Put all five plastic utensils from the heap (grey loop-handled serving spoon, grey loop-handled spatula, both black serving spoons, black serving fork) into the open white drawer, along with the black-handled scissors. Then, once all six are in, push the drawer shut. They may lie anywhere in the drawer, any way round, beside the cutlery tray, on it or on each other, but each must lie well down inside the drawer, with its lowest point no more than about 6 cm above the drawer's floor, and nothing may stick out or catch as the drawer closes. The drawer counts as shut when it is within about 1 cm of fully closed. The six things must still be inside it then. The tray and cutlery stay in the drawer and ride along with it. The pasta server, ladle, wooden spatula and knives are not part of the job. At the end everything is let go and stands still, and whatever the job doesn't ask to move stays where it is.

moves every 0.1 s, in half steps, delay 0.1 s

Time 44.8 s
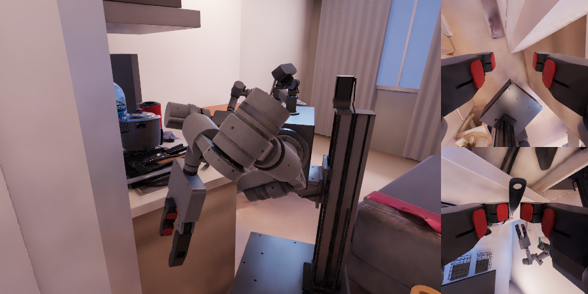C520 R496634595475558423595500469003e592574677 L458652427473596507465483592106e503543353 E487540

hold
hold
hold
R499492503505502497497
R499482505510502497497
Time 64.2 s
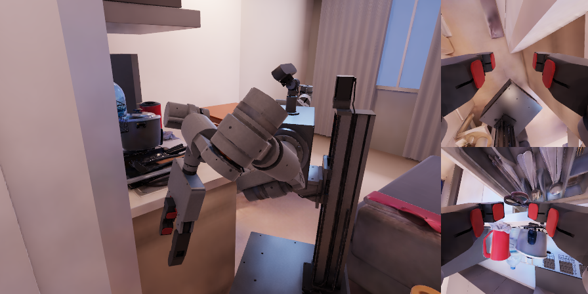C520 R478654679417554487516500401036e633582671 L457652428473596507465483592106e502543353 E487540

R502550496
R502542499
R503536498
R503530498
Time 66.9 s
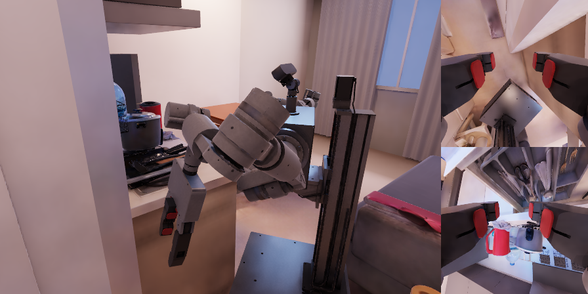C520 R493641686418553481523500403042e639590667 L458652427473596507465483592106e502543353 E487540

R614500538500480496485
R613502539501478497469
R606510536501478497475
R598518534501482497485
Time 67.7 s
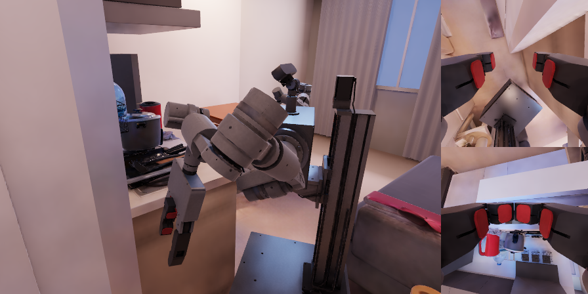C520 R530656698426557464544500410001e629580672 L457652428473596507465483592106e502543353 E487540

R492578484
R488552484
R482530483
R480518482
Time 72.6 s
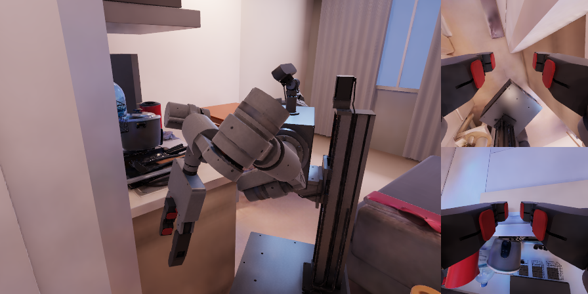C520 R477662657427557463545500411065e618575676 L458652427473596507465483592106e502543353 E487540

R523484519500500500529
R512494509500500500515
hold
hold
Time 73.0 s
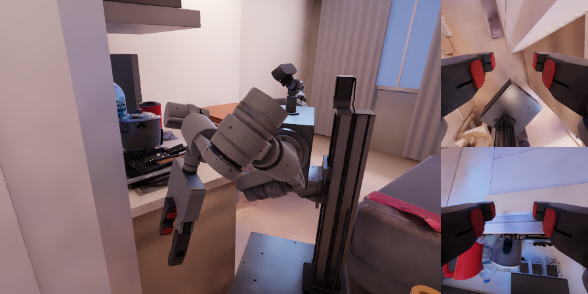C520 R482660661427557463545499410106e623576674 L457652428473596507465483592106e502543353 E487540

hold
hold
hold
hold
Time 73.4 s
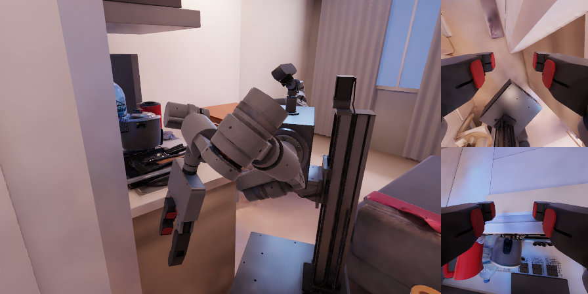C520 R482660661427557463545499410106e623576674 L457652428473596507465483592106e502543353 E487540

hold
hold
hold
hold
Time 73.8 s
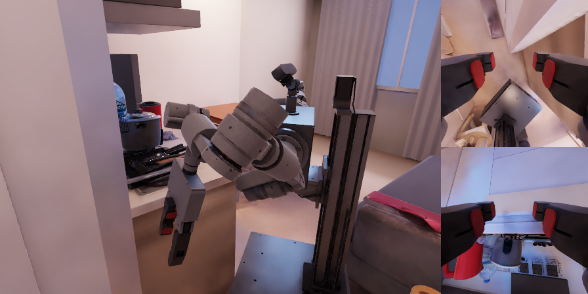C520 R482660661427557463545499410106e623576674 L457652428473596507465483592106e502543353 E487540

hold
hold
hold
hold
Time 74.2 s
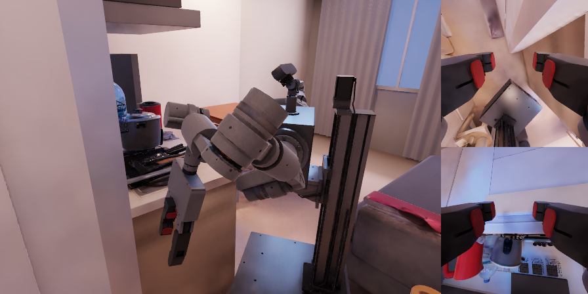C520 R482660661427557463545499410106e623576674 L457652428473596507465483592106e502543353 E487540

done
